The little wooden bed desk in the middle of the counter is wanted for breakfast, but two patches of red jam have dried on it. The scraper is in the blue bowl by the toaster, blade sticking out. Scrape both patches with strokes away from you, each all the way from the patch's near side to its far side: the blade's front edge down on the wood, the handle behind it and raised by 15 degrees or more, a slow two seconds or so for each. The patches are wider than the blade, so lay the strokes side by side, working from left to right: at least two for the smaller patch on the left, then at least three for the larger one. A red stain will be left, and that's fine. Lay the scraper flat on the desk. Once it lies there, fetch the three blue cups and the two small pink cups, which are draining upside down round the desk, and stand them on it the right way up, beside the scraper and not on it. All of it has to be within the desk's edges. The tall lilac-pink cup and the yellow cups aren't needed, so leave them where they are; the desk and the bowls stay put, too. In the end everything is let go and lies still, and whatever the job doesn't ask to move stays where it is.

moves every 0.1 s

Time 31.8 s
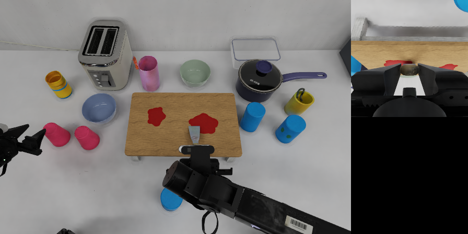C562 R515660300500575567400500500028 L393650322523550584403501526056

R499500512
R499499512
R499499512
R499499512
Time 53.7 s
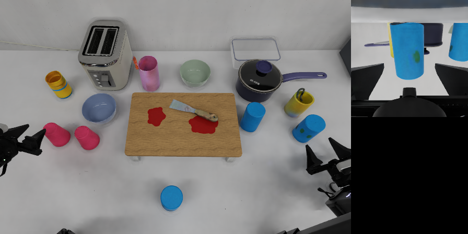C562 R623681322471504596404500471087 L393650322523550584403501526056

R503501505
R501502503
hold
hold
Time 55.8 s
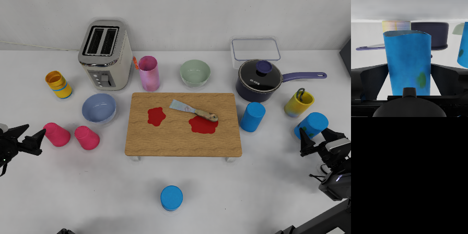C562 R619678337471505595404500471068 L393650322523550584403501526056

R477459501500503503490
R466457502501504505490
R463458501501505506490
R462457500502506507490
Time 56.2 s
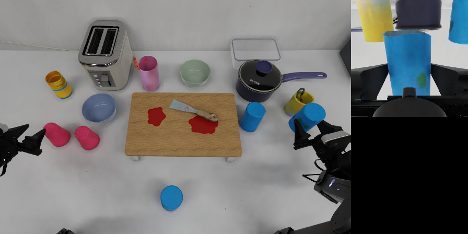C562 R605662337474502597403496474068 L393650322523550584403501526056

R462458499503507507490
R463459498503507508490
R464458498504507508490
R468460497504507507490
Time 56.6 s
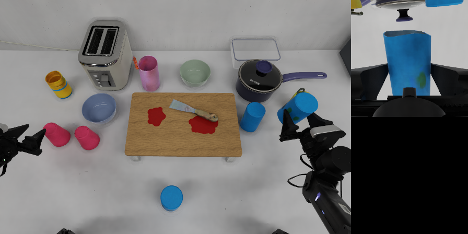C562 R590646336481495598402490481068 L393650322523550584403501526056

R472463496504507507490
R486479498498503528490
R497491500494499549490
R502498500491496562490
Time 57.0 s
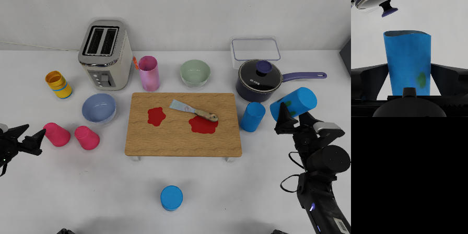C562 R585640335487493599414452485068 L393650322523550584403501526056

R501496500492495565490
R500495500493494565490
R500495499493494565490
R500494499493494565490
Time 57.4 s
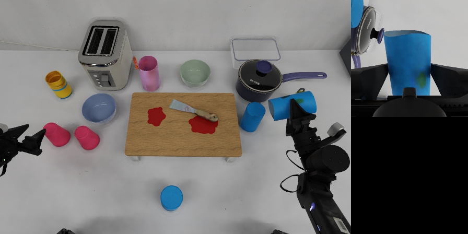C562 R585640335487494599477403491068 L393650322523550584403501526056

R500493499493494565490
R500493499493494565490
R500493500493494565490
R499493500494494565490
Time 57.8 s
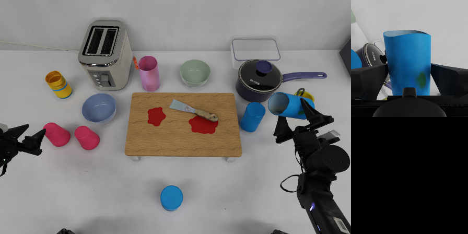C562 R585640335487494599555417502068 L393650322523550584403501526056

R499493500494494565490
R500493499494495565490
R499493499493494565490
R499493499496496542490
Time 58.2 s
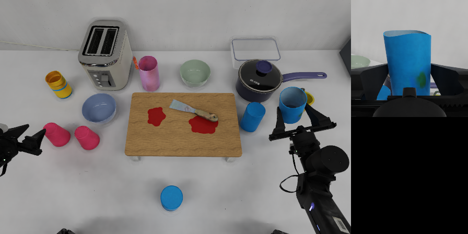C562 R585640335487494599596473511068 L393650322523550584403501526056

R499494499499498519490
R499494500501499505490
R499494500
R499494500
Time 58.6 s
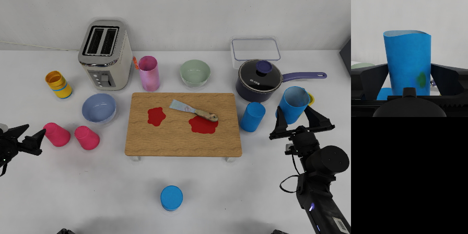C562 R585640335487494599599489512068 L393650322523550584403501526056

R499493500
R499494500
R499497500
hold
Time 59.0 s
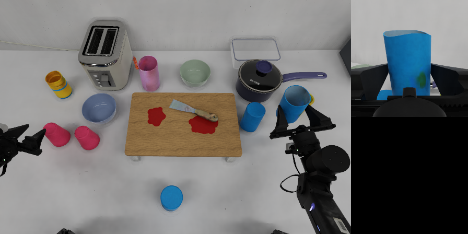C562 R585639335487493599599489512068 L393650322523550584403501526056

hold
R485499497501501501490
R471499494
R472500494501501502490
R475503494500503502490
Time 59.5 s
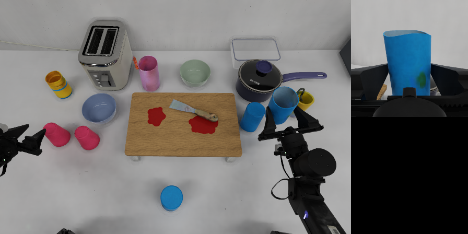C562 R574638333486490599599490513068 L393650322523550584403501526056

R471503493499503502490
R478501494
R480503494499503502490
R477504493499503502490
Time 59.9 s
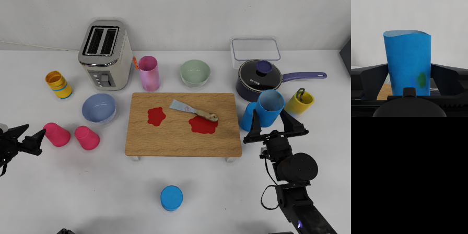C562 R564638331488490599599493512068 L393650322523550584403501526056

R472503491
R474503491500502502490
R474504491
R474503490500503501490
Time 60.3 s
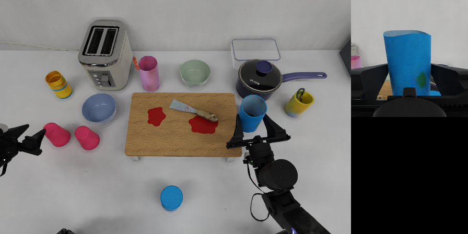C562 R552639327488490599599496512068 L393650322523550584403501526056

R473502489499503501490
R474504489499503501490
R473505489499502501490
R471505488500502502490
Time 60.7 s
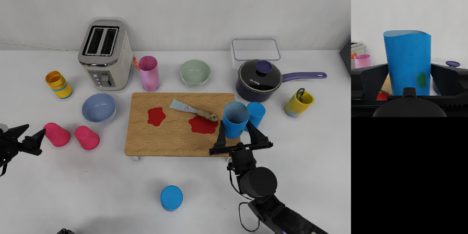C562 R540641323488491599599498511068 L393650322523550584403501526056

R469507489500503502490
R469509490499503502490
R480506493499503502490
R480509497500502502490
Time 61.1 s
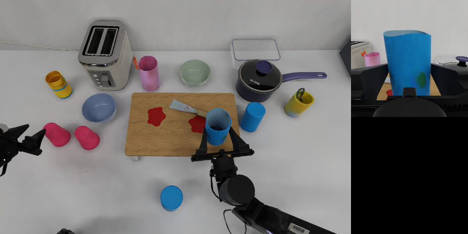C562 R529644319490492599599500510068 L393650322523550584403501526056

R475514501500502502490
R478513501
R482513505500501503490
R482516510500502504490
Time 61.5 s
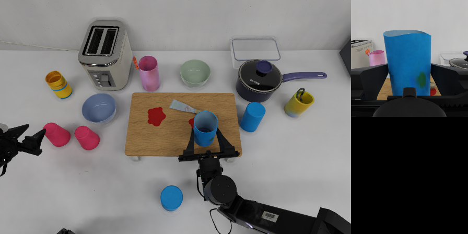C562 R520650321492492599600503508068 L393650322523550584403501526056

R486522507
R495522503
R501518500
R502514500
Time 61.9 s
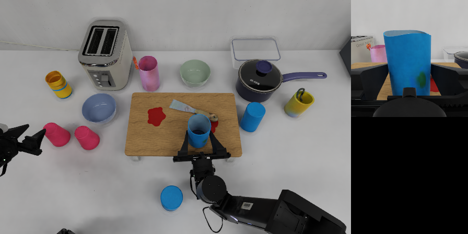C562 R517657322492492599600504508068 L393650322523550584403501526056

R502508500500500500521
R501504500500500500521
R501503500499500500516
R500504501
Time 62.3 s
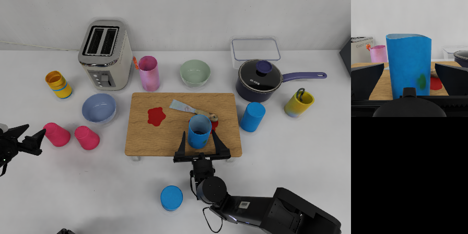C562 R517658322493491599600506508087 L393650322523550584403501526056

R500504501
R501503501
R501503500
R501501492
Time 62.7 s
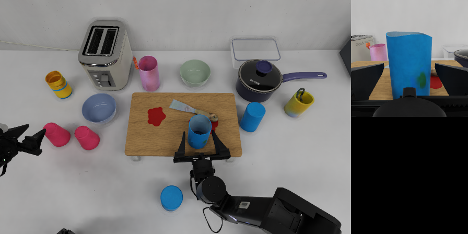C562 R517659322492493599600505508087 L393650322523550584403501526056

R501498484
R502496478
R503496477
R504495476
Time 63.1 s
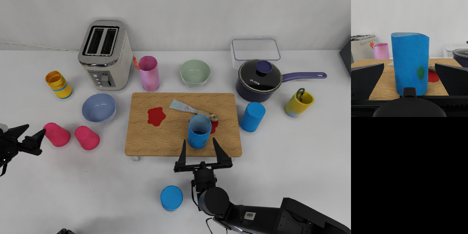C562 R517658315491493599599505509087 L393650322523550584403501526056

R504495475
R503492475500501498500
R503490475499501497500
R504488482498501495500
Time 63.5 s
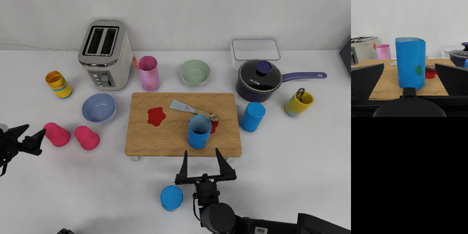C562 R518654305492493599599505509087 L393650322523550584403501526056

R504488488496501493500
R504486493495501492500
R505485496495501491500
R510485497495501491500
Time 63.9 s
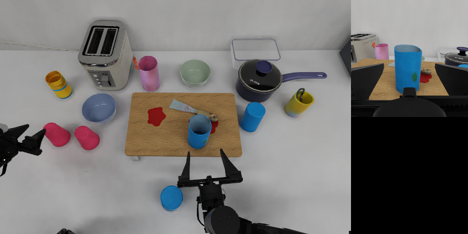C562 R520648302492497600600499508087 L393650322523550584403501526056

R514484497495501491500
R509491498496500493500
R503500500498500495500
R501503500
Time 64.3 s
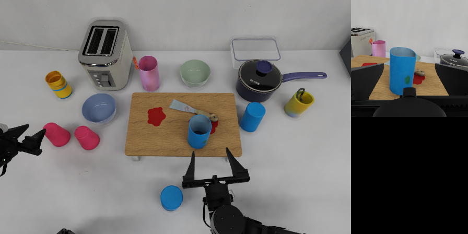C562 R523644301492502600599492508087 L393650322523550584403501526056

hold
hold
hold
hold
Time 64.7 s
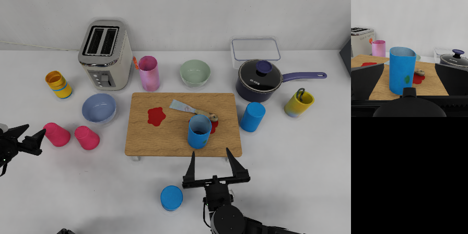C562 R523644301492502600599492508087 L393650322523550584403501526056

R514502505501498497500 L498505501502500499533
R527505509502495494500 L496510501504500499533
R524505508502494493500 L497509501504500499521
R521506508503493492500 L496508502506501499500
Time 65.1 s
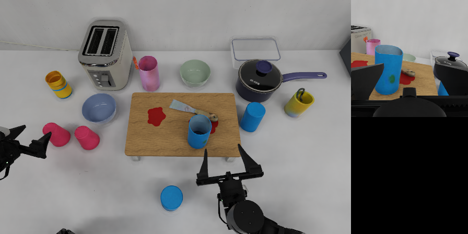C562 R532645304488501599598486512087 L392654322523547585403500526088

R524507510504493491500 L495509502507501498500
R525506512504493491500 L494512502507501498500
R520505512504493492500 L495511502507501498500
R518506511503493492500 L495510501508501498500
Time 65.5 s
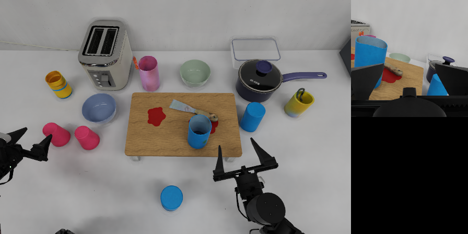C562 R543648309482498598596476517087 L390659322525539589404501527088

R519505510503493492500 L494509501508501498500
R521503510503493491500 L494509501507501499500
R521504510503493491500 L495509500506501499500
R511502505508495471500 L496509499506501498500
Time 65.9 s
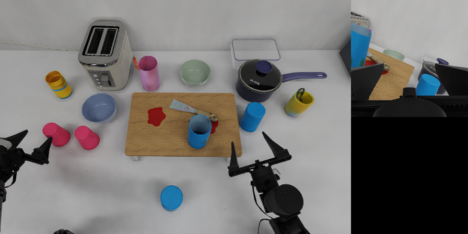C562 R552650313478498597592467520087 L388663322526533591404501527088

R500499501514497452500 L495509499506501498500
R497496499518500440500 L495508499506501499500
R499496499519502437500 L496508499506501499500
R500497500519502436500 L496508499506501499500
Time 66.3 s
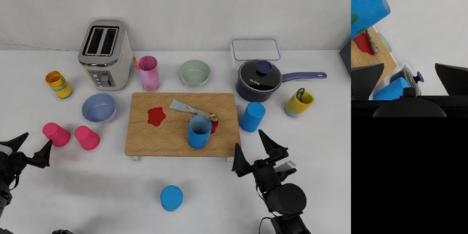C562 R552650313474497597544411509087 L386667322527525593404501528088

R500498500518503435500 L496508499506501498500
R499498500518502435500 L496507498505501499500
R500497500519503435500 L497507498505501499500
R500497500519502435500 L497507497504501499500
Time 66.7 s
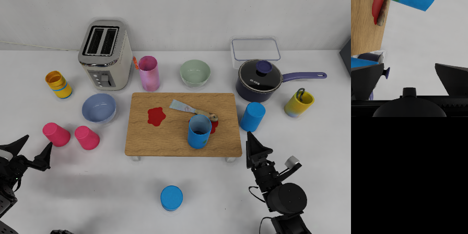C562 R552650313474498597467406489087 L385671321528519594404500529088

R500497500519503435500 L497507497504501499500
R500497500519502435500 L497507497504501499500
R500497500519503435500 L497508498504501498500
R510505507513500454500 L498508498504501498500
